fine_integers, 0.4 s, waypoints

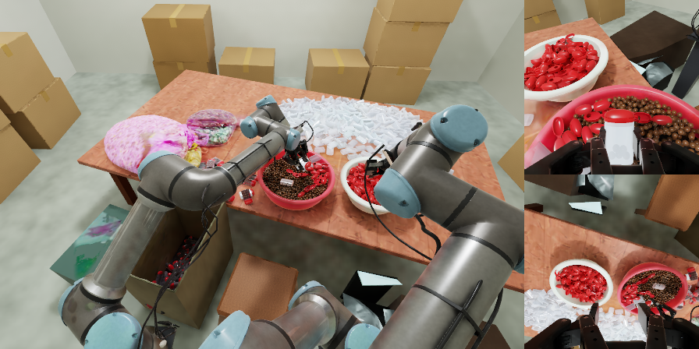R 373 -360 438, 50 -3 -86, -1 100 -4, 54. L 677 -202 164, -36 -55 -75, -77 63 -9, 35. Camera -129 -55 952, 69 3 -73, 4 -100 0
37321,-35988,43798,-309,26159,-449,5380,67675,-20232,16405,10272,-22629,5059,3514

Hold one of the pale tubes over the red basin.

37331,-35998,43840,-309,26159,-449,5460,64841,-23206,17069,11029,-21330,4548,1618
